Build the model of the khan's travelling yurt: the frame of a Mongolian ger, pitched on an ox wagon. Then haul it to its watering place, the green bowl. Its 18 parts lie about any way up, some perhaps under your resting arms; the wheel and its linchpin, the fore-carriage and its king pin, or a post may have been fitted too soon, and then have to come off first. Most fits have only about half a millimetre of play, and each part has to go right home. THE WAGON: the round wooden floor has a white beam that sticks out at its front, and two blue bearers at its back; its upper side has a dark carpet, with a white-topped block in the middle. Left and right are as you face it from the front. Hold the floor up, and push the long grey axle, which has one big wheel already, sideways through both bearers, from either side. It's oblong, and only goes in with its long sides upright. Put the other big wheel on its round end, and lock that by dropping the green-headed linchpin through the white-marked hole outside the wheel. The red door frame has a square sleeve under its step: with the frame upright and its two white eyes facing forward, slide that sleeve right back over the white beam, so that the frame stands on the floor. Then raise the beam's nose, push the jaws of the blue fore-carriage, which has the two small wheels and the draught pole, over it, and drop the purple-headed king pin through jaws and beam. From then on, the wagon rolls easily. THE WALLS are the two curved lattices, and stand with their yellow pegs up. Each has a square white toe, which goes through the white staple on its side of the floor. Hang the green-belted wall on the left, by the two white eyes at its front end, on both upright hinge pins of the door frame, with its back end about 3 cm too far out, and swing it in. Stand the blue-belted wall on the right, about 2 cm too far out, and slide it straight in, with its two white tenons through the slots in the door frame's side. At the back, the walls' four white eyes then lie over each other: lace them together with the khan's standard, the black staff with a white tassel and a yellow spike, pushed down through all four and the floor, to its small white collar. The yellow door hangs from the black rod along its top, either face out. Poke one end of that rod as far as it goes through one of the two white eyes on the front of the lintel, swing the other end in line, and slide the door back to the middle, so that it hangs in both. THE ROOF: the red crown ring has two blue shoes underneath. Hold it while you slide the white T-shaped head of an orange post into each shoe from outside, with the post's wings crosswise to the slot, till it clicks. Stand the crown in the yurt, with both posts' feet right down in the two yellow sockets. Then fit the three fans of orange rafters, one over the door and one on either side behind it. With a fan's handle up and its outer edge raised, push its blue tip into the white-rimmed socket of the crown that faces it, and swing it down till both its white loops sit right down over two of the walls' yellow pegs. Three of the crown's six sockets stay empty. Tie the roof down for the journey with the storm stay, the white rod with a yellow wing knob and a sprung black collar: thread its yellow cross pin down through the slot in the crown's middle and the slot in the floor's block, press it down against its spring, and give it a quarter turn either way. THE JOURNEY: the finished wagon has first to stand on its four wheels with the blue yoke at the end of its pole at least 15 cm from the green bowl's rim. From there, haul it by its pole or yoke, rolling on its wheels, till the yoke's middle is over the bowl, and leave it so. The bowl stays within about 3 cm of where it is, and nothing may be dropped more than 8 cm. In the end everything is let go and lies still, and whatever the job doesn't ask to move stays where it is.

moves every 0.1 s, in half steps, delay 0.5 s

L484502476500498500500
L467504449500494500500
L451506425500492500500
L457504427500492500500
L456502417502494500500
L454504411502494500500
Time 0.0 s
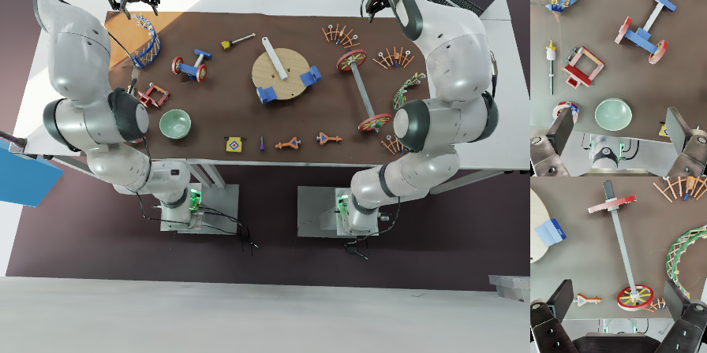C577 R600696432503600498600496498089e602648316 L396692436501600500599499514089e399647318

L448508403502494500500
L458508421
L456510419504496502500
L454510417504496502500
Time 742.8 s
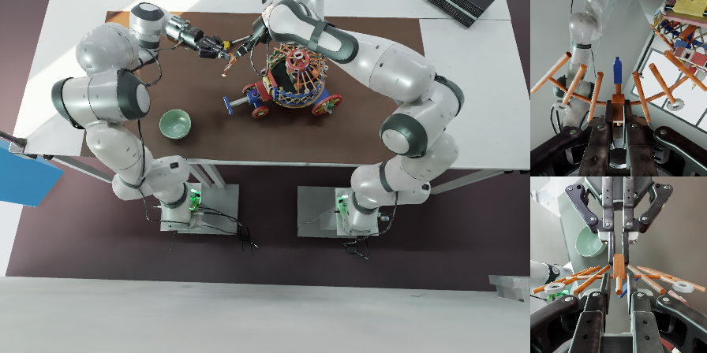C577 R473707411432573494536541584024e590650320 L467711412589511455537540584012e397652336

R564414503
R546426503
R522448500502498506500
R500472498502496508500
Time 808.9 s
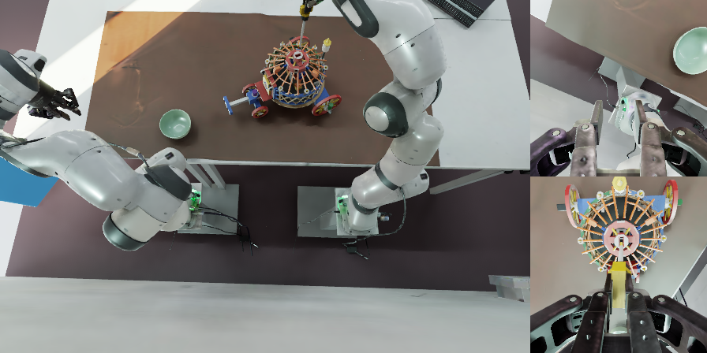C577 R530673425498600502535503406014e585658336 L343699350502600503590496544034e428659271

L506500496
L506500494
L506500494
L506500494
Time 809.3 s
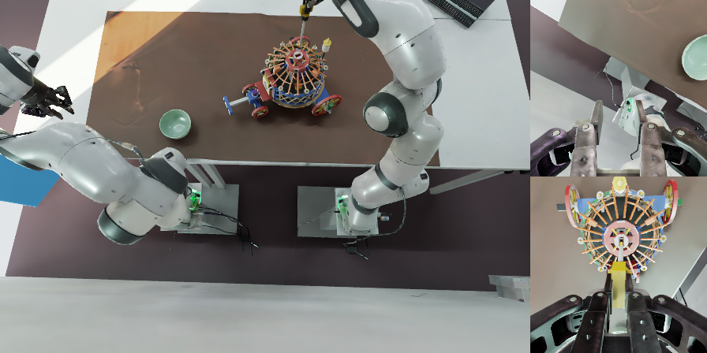C577 R530673425498600502535503406014e585658336 L339698351501600500589499546034e426657274

L506500494
L506500494
L506500494
L506502494
L506504496
L504506498
L502506498
L502506500
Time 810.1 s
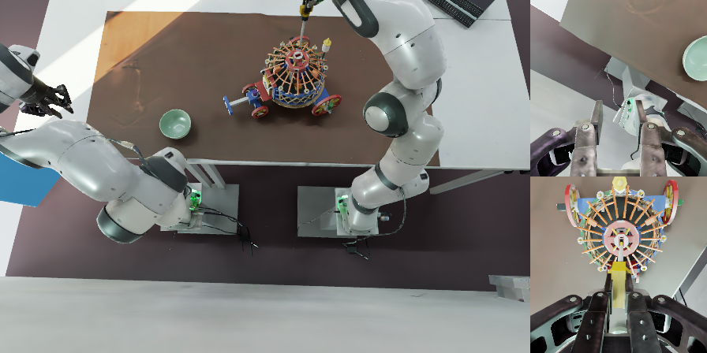C577 R530673425498600502535503407014e585658336 L339698351500600501589499546034e426657274

L502506500
L500504500
hold
hold
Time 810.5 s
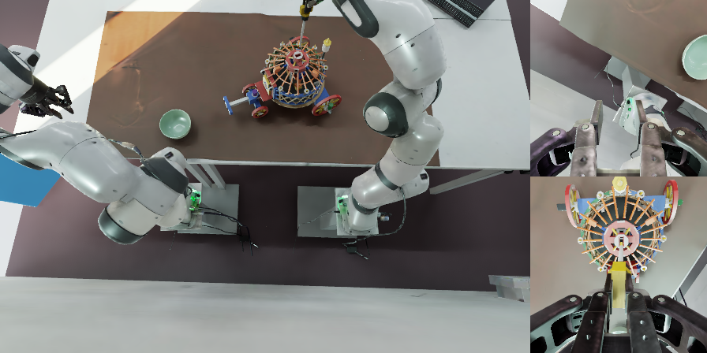C577 R530673425498600502535503407014e585658336 L340697351500600500589499546034e427658274

hold
hold
hold
hold
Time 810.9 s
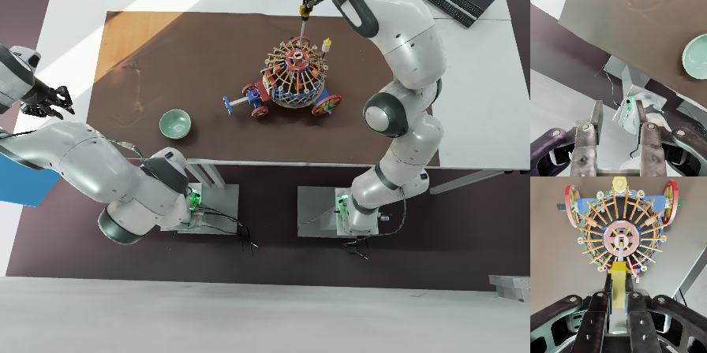C577 R530673425498600502535503407014e585658336 L340698350501600500589499546034e427658274

R500516498502496500490
R500530498
R500534498
R498538496502496500490
R498534492
R496532492
R494526492
R494526492
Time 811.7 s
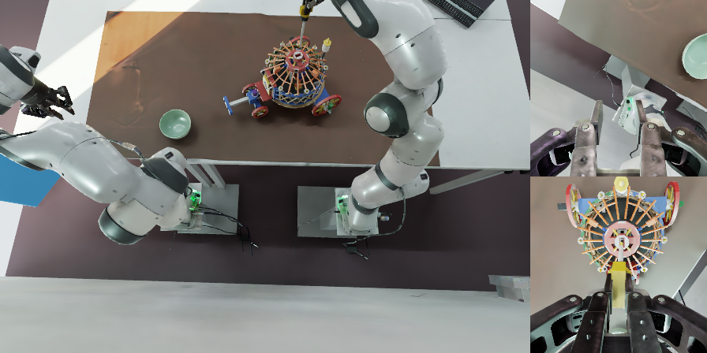C577 R530676425500600503537503407014e586657335 L340698350501600500589499547034e427658273

R494524492498500506490
R494524494498500506490
R492520494498500506490
R492514494500502508490
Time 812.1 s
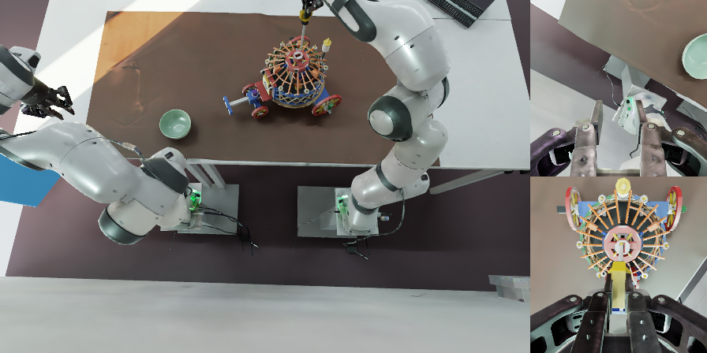C577 R530680425502600504539503408014e587655332 L340698350501600500589499546034e427658273

R490508494500502508490
R492504494500502508490
R492502494500502508490
R492504496500502508490
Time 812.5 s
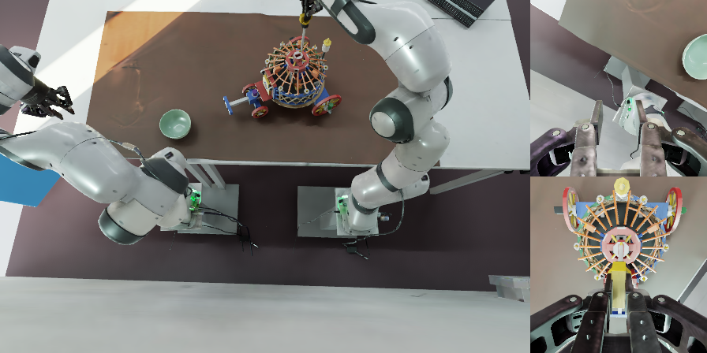C577 R531683425502600503539502408014e588654330 L340698350501600501589499546034e427658273

R496504496500502506490
R500504498
R500502498
hold
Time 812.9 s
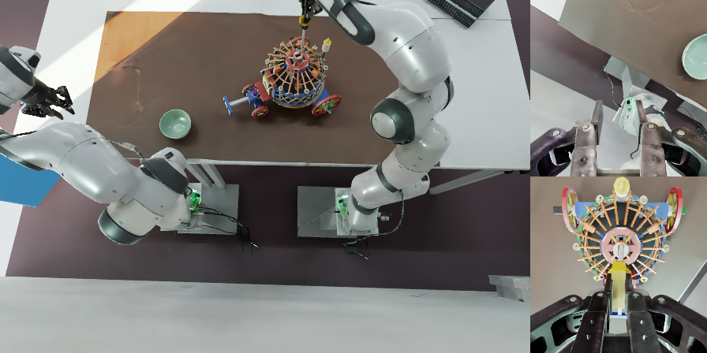C577 R530683425501600503539503408014e589654329 L340698350501600501589499546034e427658273

hold
hold
hold
hold
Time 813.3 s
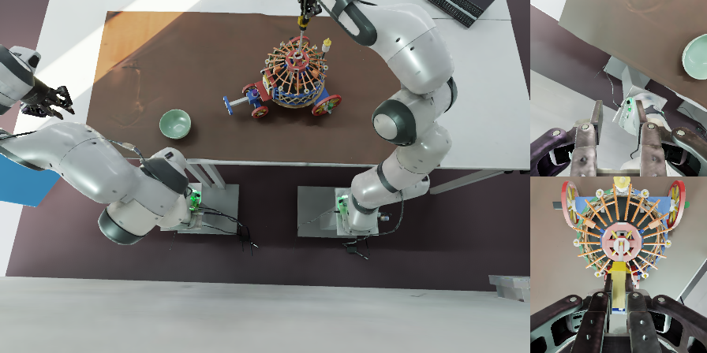C577 R530683424499600503538503408014e589653328 L340698350501600501589499546034e427658273

R496502502
R496504502498498500490
R496508502
R498512502
R498516502
R498518502
R498520502
R500520500
R500518498
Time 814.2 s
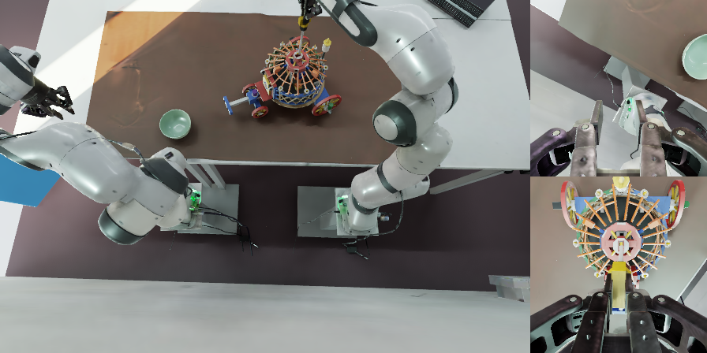C577 R530684424499600503538503408014e589653328 L340698350501600501589499546034e427658273

R502516496
R502516496
R502516496
R504512496
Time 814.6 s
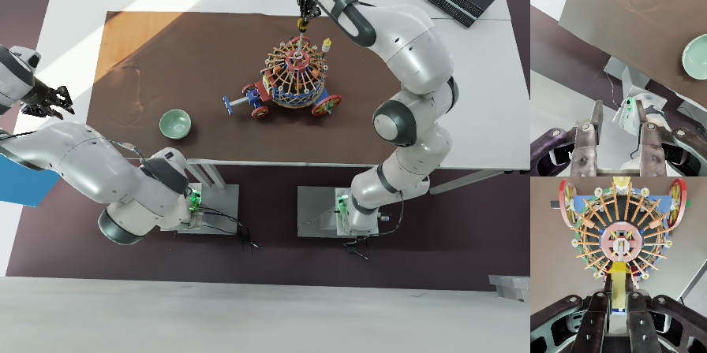C577 R529687425499600502538503408014e589653328 L340698350501600501589499546034e427658273

R504506496
R504502496
R504498496
R502498498
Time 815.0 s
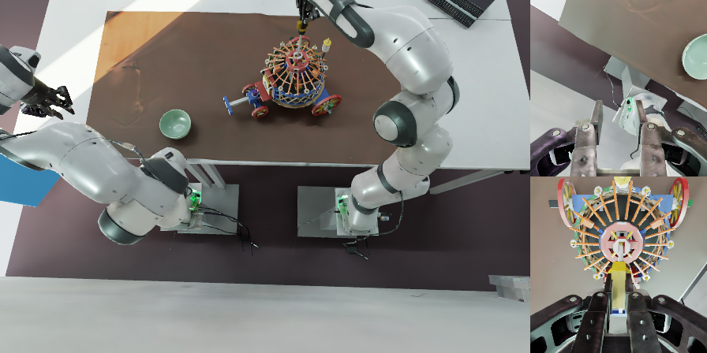C577 R529689425499600502538502408014e590652327 L340698350501600501589499546034e427658273

hold
hold
hold
hold
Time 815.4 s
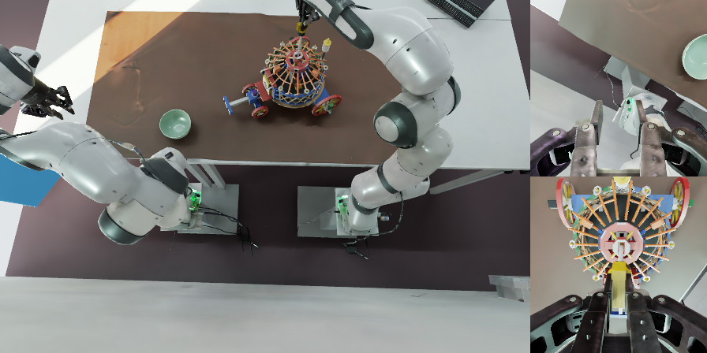C577 R529690425499600502539503408014e590652326 L340698350501600501589499546034e426658273

hold
hold
hold
hold
R500510498500498502490
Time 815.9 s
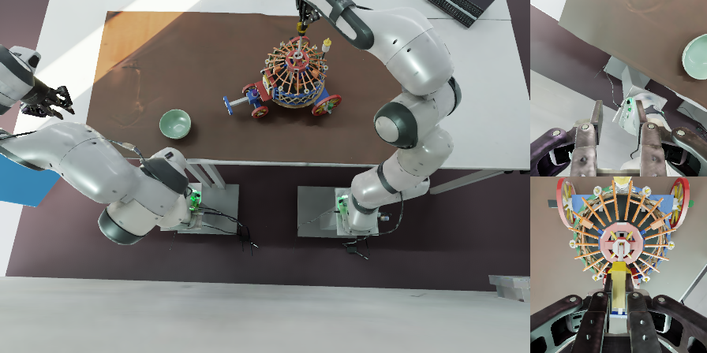C577 R530690424499600503539503408014e590652326 L340698350501600501589499546034e426658273

R500520498
R502532498
R502540498
R500546498
R500548498
R500550498
R502548498
R502546498
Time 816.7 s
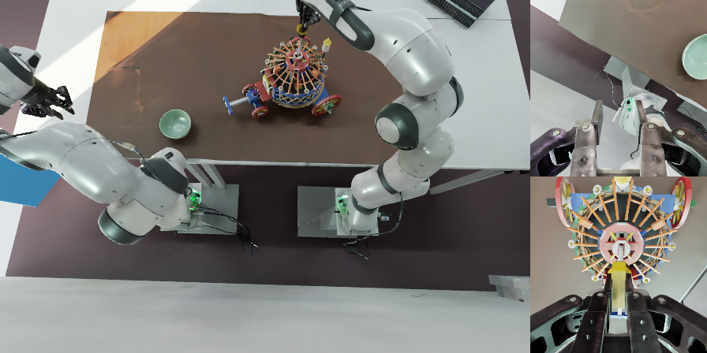C577 R530693425498600502540503408014e591651325 L340698350501600501589499546034e426658273

R502542498
R500530498
R500524498
R500520498
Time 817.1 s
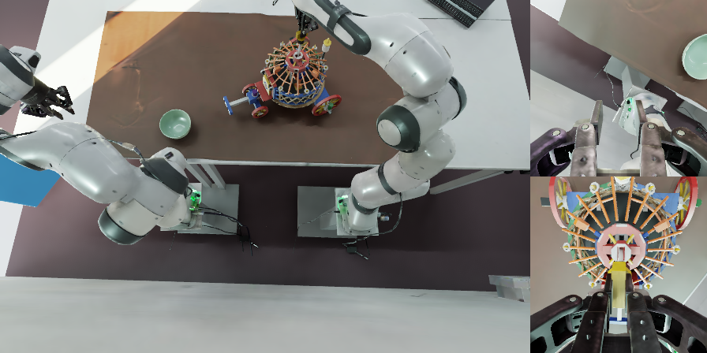C577 R530702425498600502540503408014e591651323 L340698350501600501589499546034e426658273

R498516498
R498516498
R498514498
R498510500
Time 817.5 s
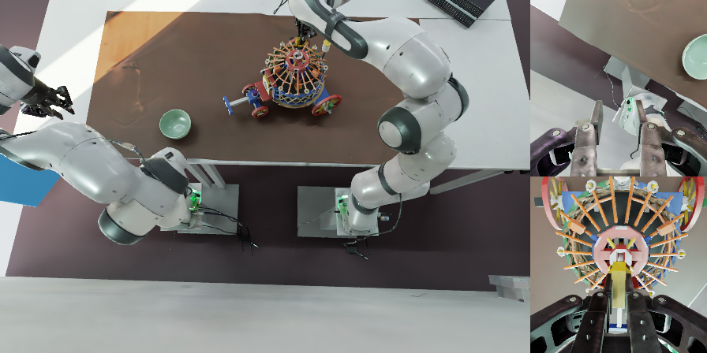C577 R530708425498600502539503408014e591650321 L340698350501600501589499546034e426658273

R498510500
R498512500
R498508500
hold
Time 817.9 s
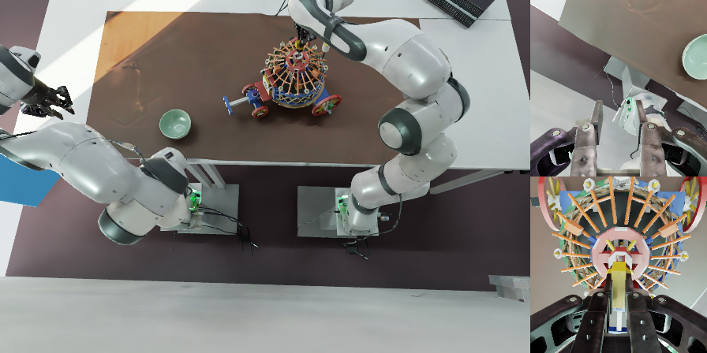C577 R530711424498600502539503408014e592650321 L340698350501600501589499546034e426658273

hold
R498494500
R498494500
R496496500
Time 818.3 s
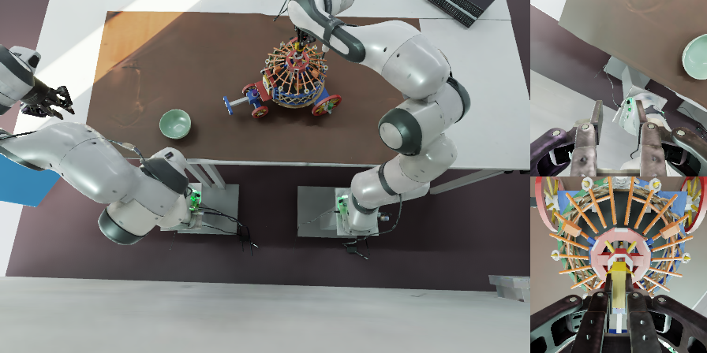C577 R530713424498600502539503408014e592650320 L340698350501600501589499546034e426658273

R496498500
hold
hold
hold
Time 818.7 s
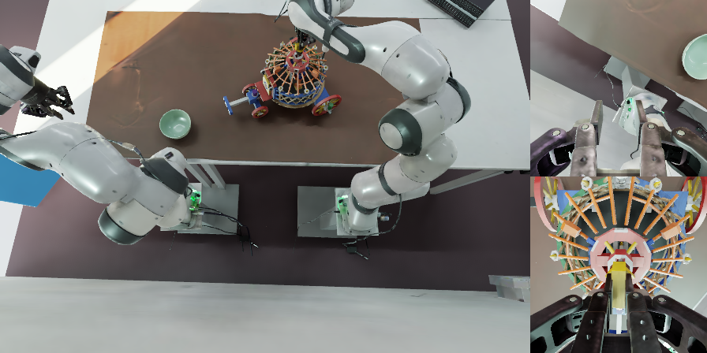C577 R530713424498600502539503408014e592650320 L340698350501600501589499546034e426658273

R496504500
R496508500
R498512500
R500516502
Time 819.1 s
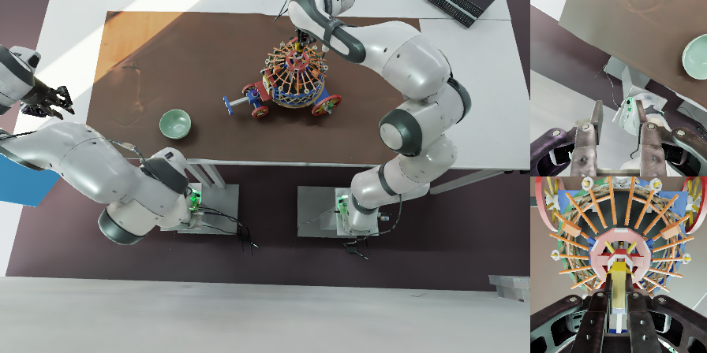C577 R530713424498600503540503408014e592650320 L340698350501600501589499546034e426658273

R500516502
R500516502
R500516502
R500516502
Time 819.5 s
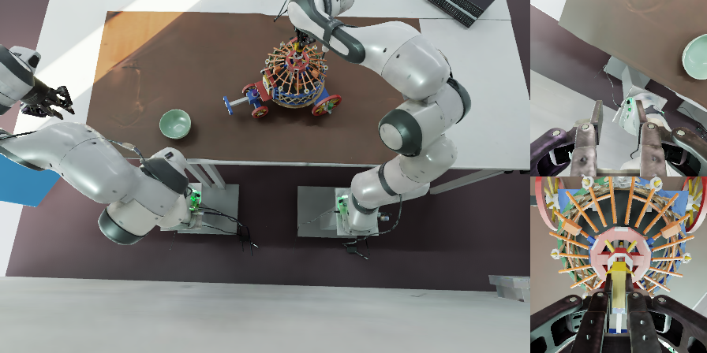C577 R530713424498600503540503408014e592650320 L340698350501600501589499546034e426658273

R500516502
R500518500
R500518500
R500518500
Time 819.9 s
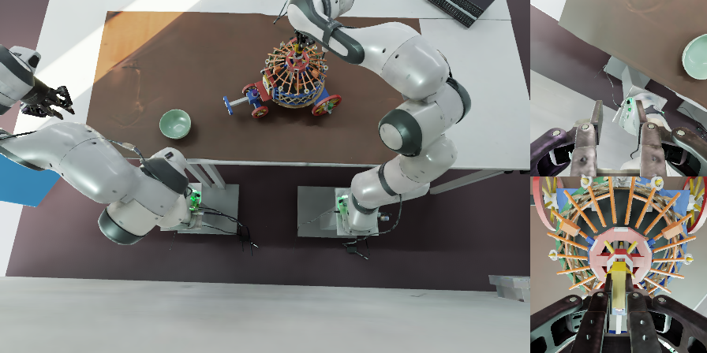C577 R530715424498600503540503408014e592650320 L340698350501600501589499546034e426658273

R500516500
R500516500
R500514500
R500512500
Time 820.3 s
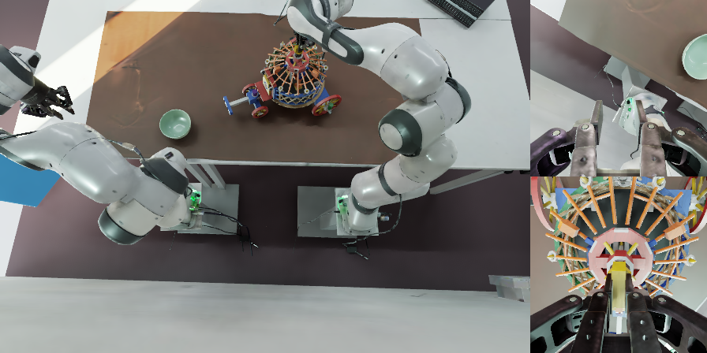C577 R530717424498600503540503408014e592650320 L340698350501600501589499546034e426658273

R500510500
R500510500
R500508500
R500506500
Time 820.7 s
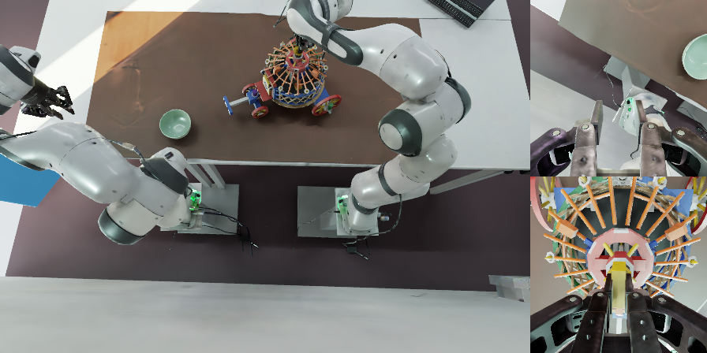C577 R530718424498600503540503408014e592650320 L340698350501600501589499546034e426658273

R500506500
R500506500
R500506500
R500506500
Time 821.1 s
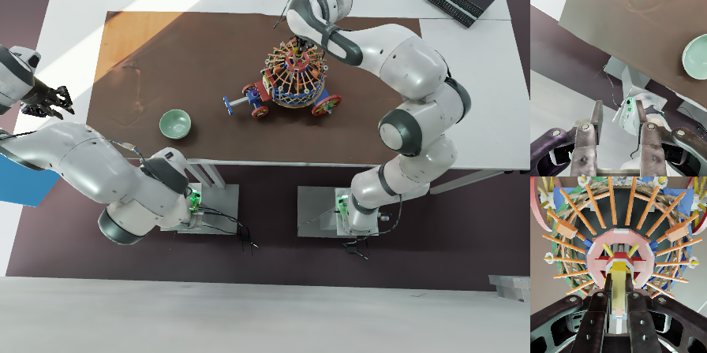C577 R530719424498600503540503408014e592650320 L340698350501600501589499546034e426658273

R500506500
R500506500
R500506500
R500506500
R500506500
R500506500 L528510511500508502500
R500506500 L554520521498518502500
R500506500 L577530530496526502500
R500506500 L574528523498524502500
R500506500 L582530520500524502500
R500506500 L586532518502526500500
R500506500 L596536522502530500500
R500506500 L580530516502524500500
R500506500 L582532516502524502500
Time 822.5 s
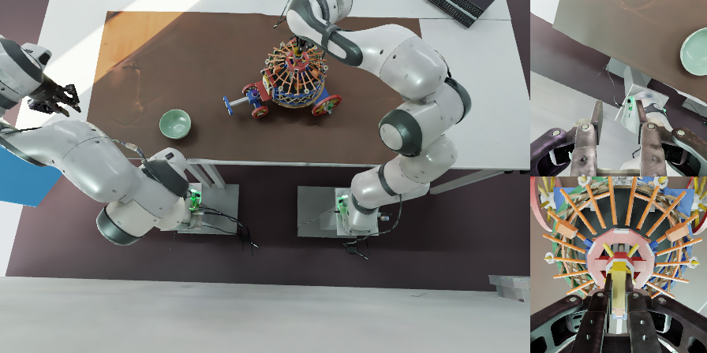C577 R530719424498600503540504408014e592650320 L347701355499600496593502537034e426659271

R500506500 L584532520502526502500
R500506500 L592536524502528500500
R500506498 L576530520504522500500
R500506498 L576532520504524500500
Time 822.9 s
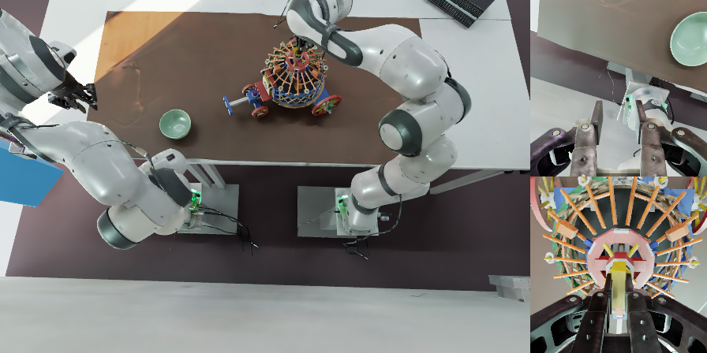C577 R530719424498600503540504408014e592650320 L358705359498600494597503524034e427661268

R500506498 L578534520502526500500
R500506500 L588538524502530502500
R500506500 L572530517502522502500
R500506500 L574532519502524502505
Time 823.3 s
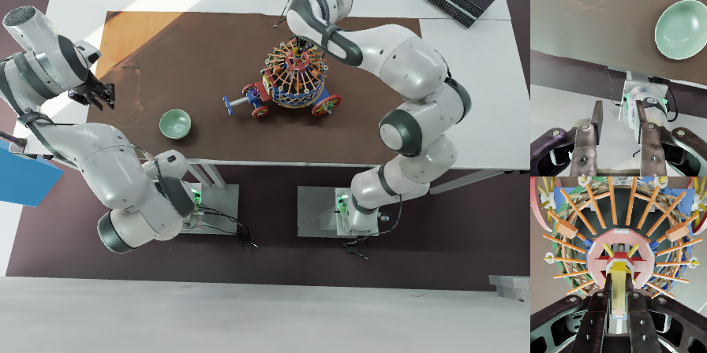C577 R530719424498600503540504408014e592650320 L368709362497600493599504513034e427662265

R500506500 L578532520502524500505
R500506500 L588536524502528500500
R500506500 L570530517502522500500
R500506500 L572532519502524500500
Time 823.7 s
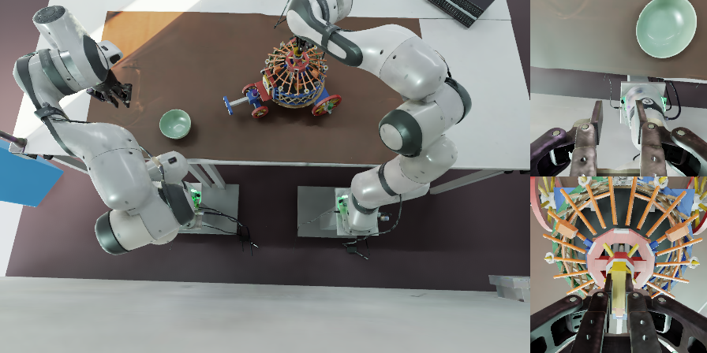C577 R530719424498600503540504408014e592650320 L379713367495599491600505500034e426663263

R500506500 L574534521500524498500
R500506500 L583538528500528498500
R500506498 L568532523498522498500
R500506498 L570534525498524498500
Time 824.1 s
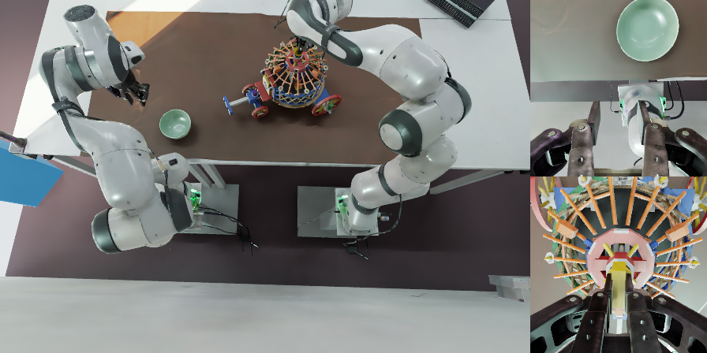C577 R530719424498600503540504408014e592650320 L390717371492599491599507486039e425663262

R500506498 L573536529496526496500
R500506498 L583540534496528496500
R500506498 L569534527496522496500
R500506498 L571534527494524496500
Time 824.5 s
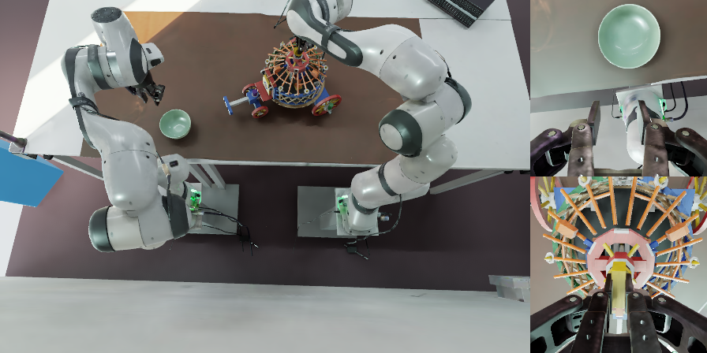C577 R530719424498600503540504408014e592650320 L400721373490599491597508475039e423663261

R500506498 L575532530494524496500
R500506498 L587532536494528496500
R500506498 L573524529494522496500
R500506498 L577522532494524496500
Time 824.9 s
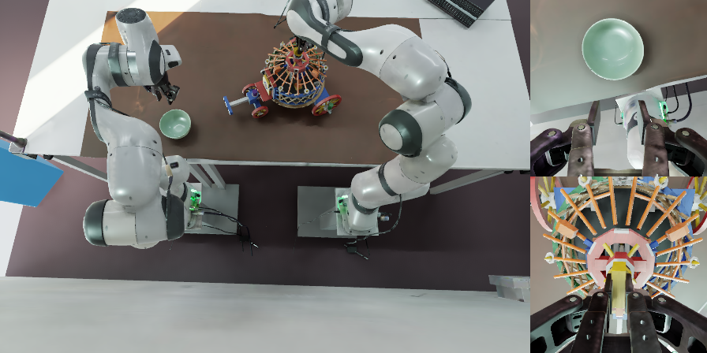C577 R530719424498600503540504408014e592650320 L411726378488599491592508462039e421661264

R500506498 L581524534494526496500
R502506498 L591526538494528496500
R502506498 L575522532494522496500e485470558
R500506498 L579524532492522496500e485470566
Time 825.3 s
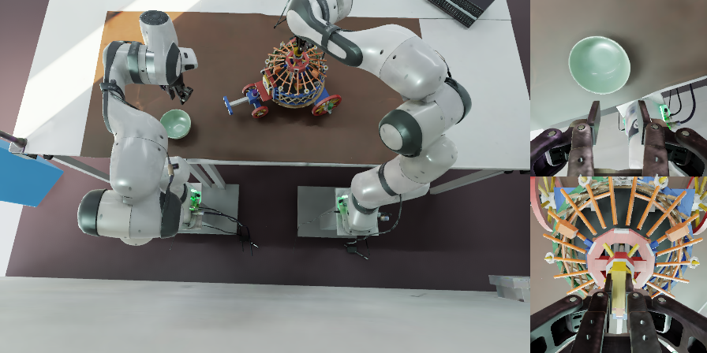C577 R530719424498600503540504408014e592650320 L421731381485598491586508450039e420658268

R500506498 L581524534492524496500
R502506498 L587528540492528498500
R502506498 L571522533492522498500
R500506498 L569522535492524500500
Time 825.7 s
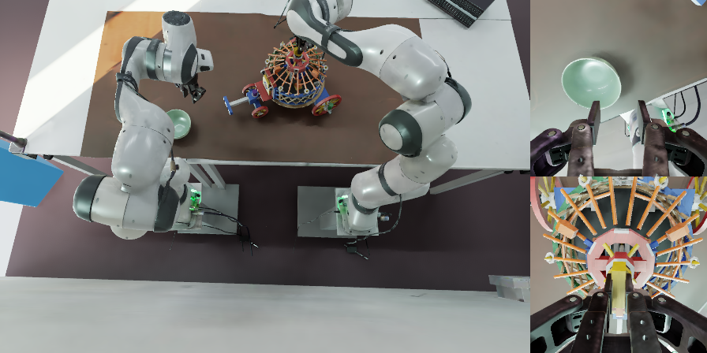C577 R530719424498600503540504408014e592650320 L431735385483598491579508440039e418655274

R500506498 L569524537492526502500
R502506498 L579526542494530502500
R502506498 L565522535494524502500
R500506498 L569522535494524500500
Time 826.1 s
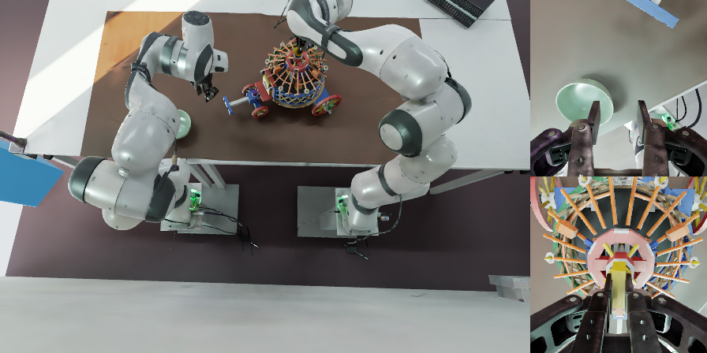C577 R530719424498600503540504408014e592650320 L442738388483598491572506431039e417652281

R500506498 L571524539492526502500
R502506498 L581526544492528502500
R502506498 L569522535494522500500
R502506498 L571528537492520500500
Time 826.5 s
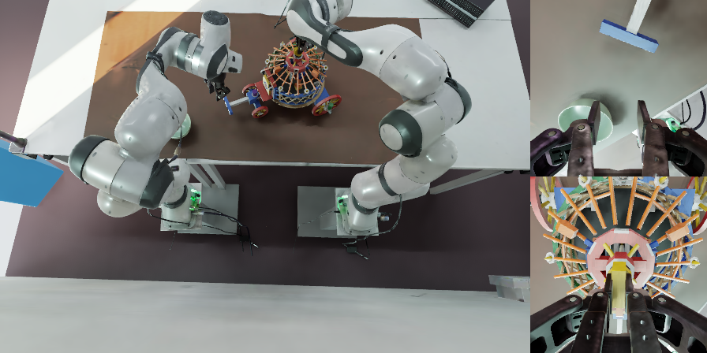C577 R530719424498600503540504408014e592650320 L452742392481598491563505422039e417649291

R500506498 L567532539494518500500
R500506498 L567534537494518500500
R502506498 L559530533496512500500
R502506498 L547532527496508500500
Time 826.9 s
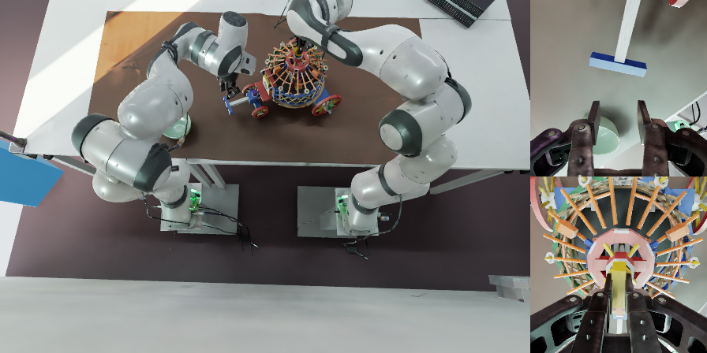C577 R530719424498600503540504408014e592650320 L463747396478597492549504413039e415648304

R500506498 L536530523496504500500
R500506498 L528528517498504500500
R502506498 L522524514
R502506498 L520520512500500500500
